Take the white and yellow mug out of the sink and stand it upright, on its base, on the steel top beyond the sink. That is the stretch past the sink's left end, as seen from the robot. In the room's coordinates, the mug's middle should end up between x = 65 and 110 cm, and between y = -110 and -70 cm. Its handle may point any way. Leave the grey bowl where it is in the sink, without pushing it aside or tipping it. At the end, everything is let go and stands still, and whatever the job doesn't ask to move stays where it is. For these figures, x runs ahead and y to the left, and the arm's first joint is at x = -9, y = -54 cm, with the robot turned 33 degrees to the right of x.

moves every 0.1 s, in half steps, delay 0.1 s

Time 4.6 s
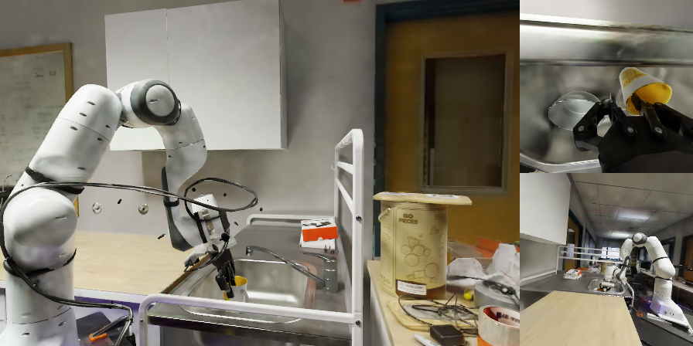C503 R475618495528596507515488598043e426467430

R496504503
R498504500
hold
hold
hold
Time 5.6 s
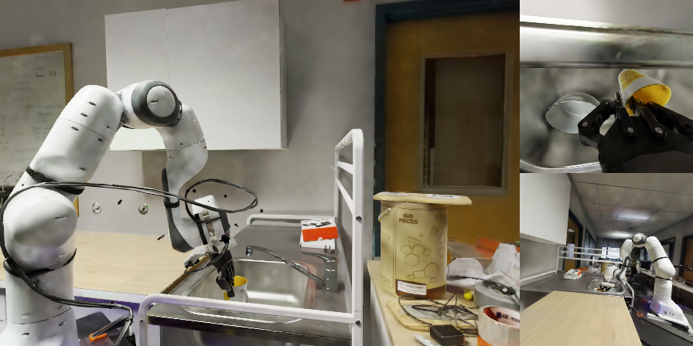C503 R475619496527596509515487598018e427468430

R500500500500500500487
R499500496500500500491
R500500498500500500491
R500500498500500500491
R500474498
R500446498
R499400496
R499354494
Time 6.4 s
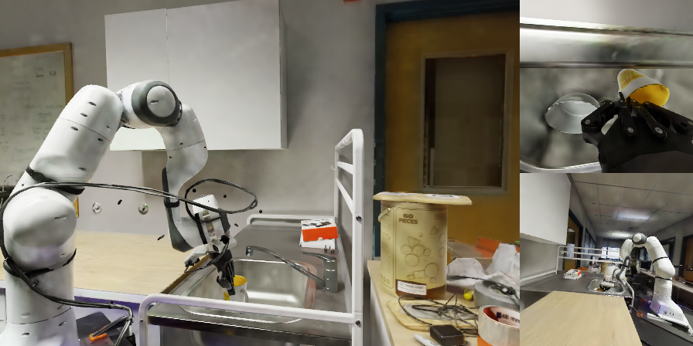C503 R475618497526596510516486598008e426467429

R500316488
R496296482495496495491
R499298496493496495491
R503308514493496495491
R515344556495496497491
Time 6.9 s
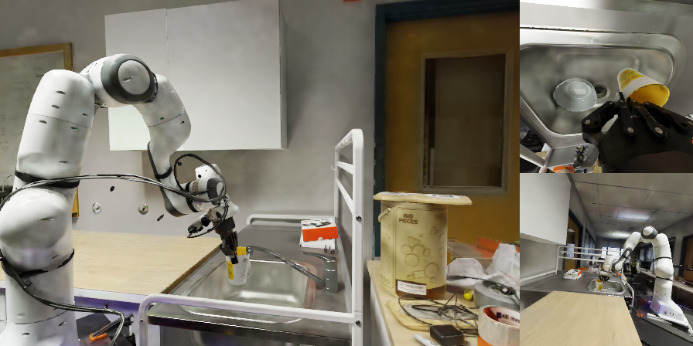C503 R477589501527596510517485597008e415456418

R531378594
R546424629
R555460654497496505491
R561488671497496507491
R567504682497498507491
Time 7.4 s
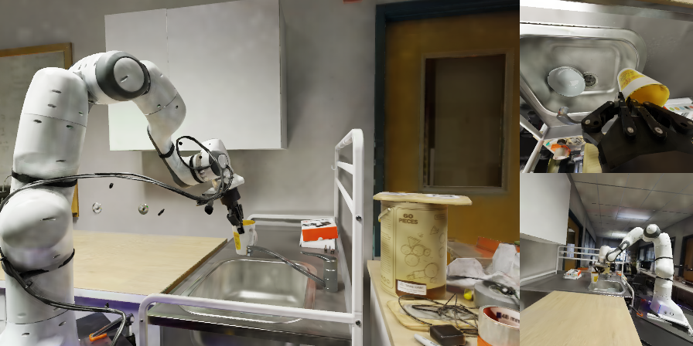C503 R483570518530595510515485598008e412457420

R572512686497498507491
R576512685
R573520673
R569528662
R556536629
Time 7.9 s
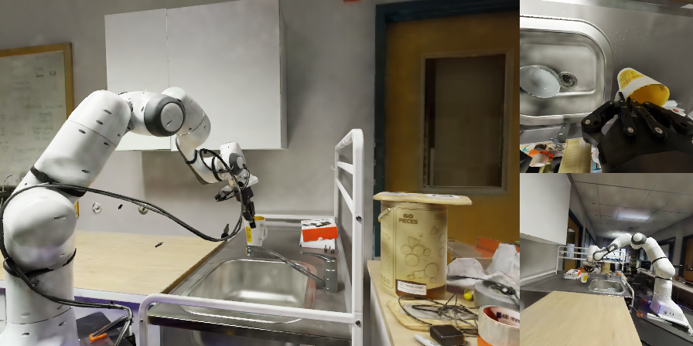C503 R492572545527596510515486598008e426472437

R545540601
R531526565
R522508538
R514490522
R508478511
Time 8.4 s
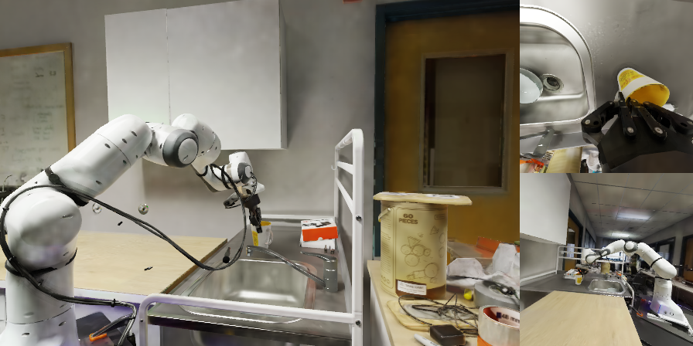C503 R499581562527596509517486598008e432491450

R504476507
R499482504
R496492503
R496502501
R498508498
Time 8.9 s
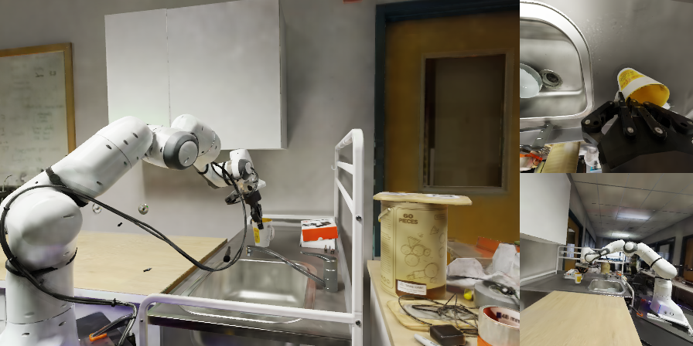C503 R500577563527596508515487598008e431492451

R498508498
R498504498
hold
hold
hold
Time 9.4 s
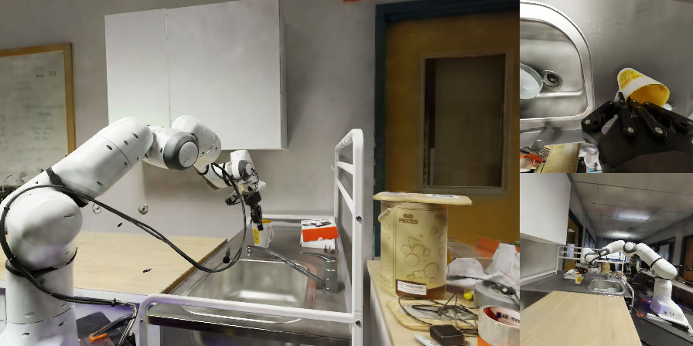C503 R500579563526596508515488598008e432492452

R498506500
R500514500
R500520500
R500524500
R500522502
R501518504
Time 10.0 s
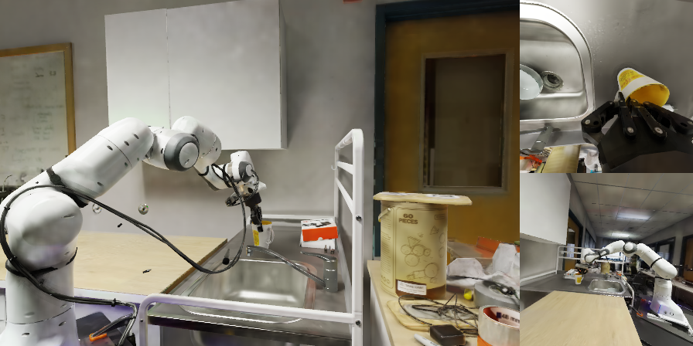C503 R500580563526596507515488598008e432493452

R501512504
R501506504
R501504504
R501504504
R501504504
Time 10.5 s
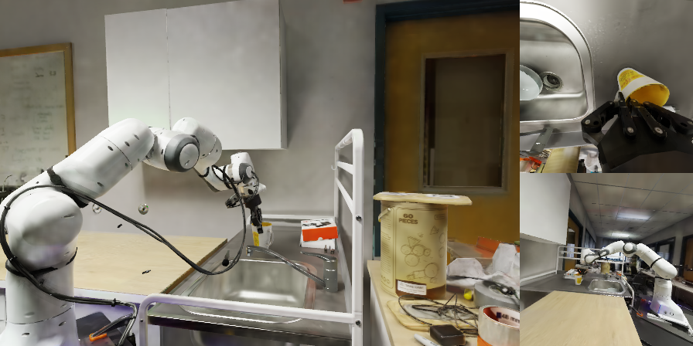C503 R500582563526596507515488598008e432494452

R500506502
R498504500
R498504498
R497504496
R497502496
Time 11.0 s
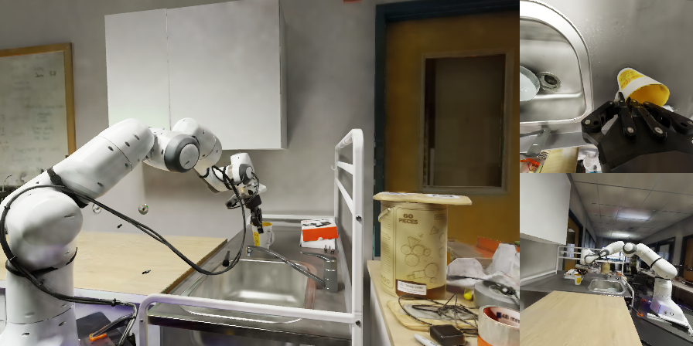C503 R500582564526596509514487598008e432494452

R497502496
R497502496
R497502496
R497502495500502498540
R497500495500502498540
R497496495500502498540
R499490494498502498540
R496450493498500498540
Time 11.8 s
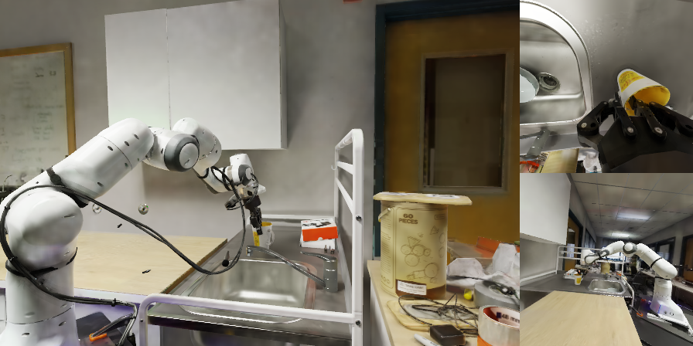C503 R500583564526596510515486598031e432493452

R492414491498500498540
R487380486498500500540
R478360480496500501535
R476396480495500505526
R478440482495500507518
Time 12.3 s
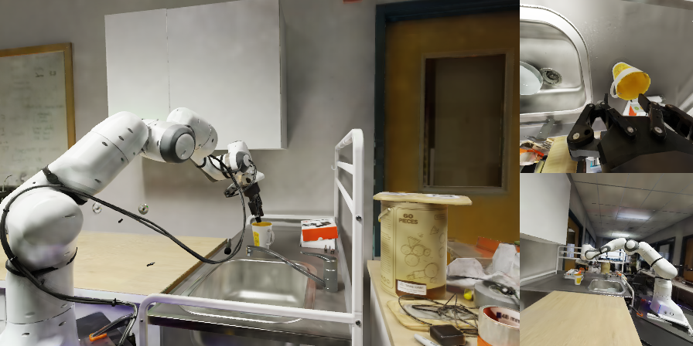C503 R500566564530595511515484598074e429487450

R483482485493498507509
R487506488493496507500
R490512492495496507500
R491508494495496507500
R493504497497496507500
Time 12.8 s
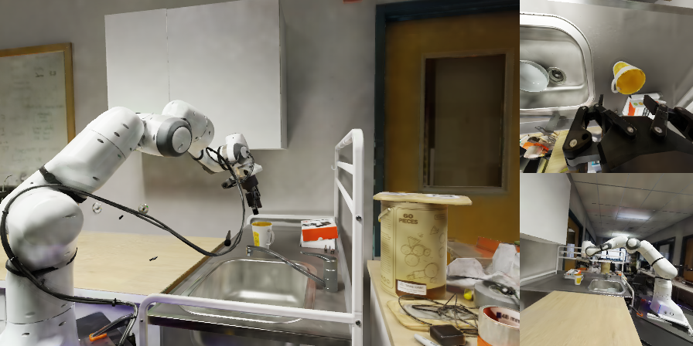C503 R498561563529595510516485598087e428484448

hold
hold
R503496504
R505496503
R505496505
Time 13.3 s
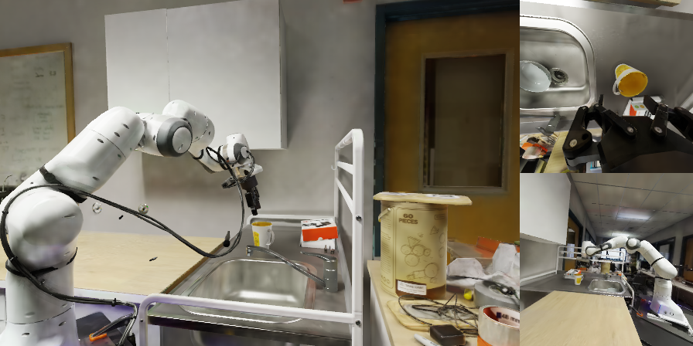C503 R497561562527596509514487598087e428484448

R503500505
R501502506
R501504504
R501504504
R500504502
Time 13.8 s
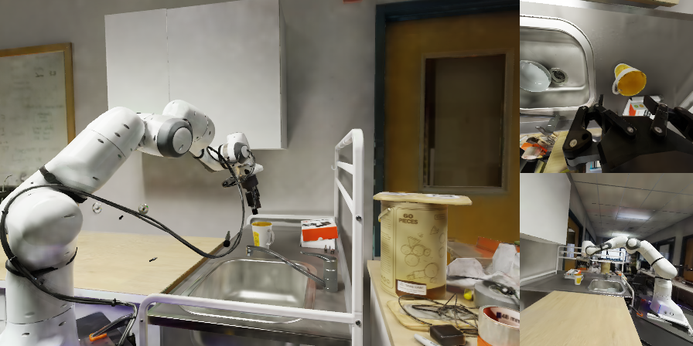C503 R497561562526596509514487598087e428484448

hold
hold
hold
hold
hold
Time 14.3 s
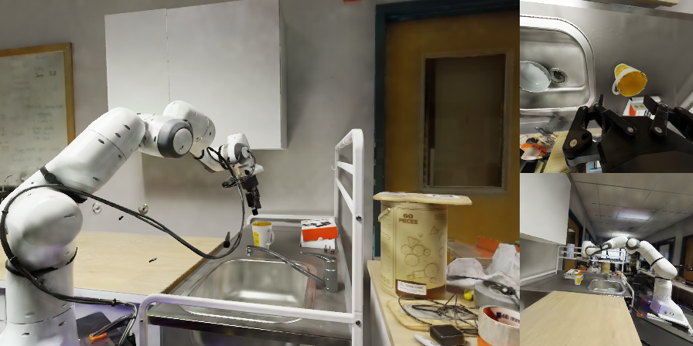C503 R497561562526596509514487598087e428484448

hold
hold
hold
hold
hold
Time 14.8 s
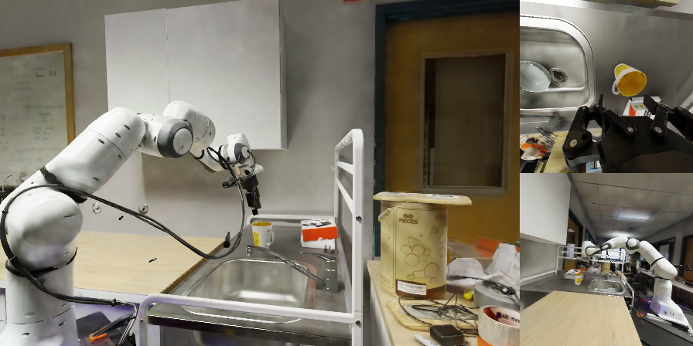C503 R497561562526596509514487598087e428484448

hold
hold
hold
hold
hold
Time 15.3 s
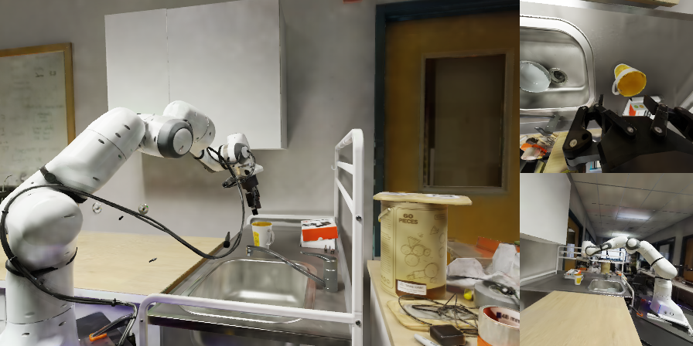C503 R497561562526596509514487598087e428484448

done
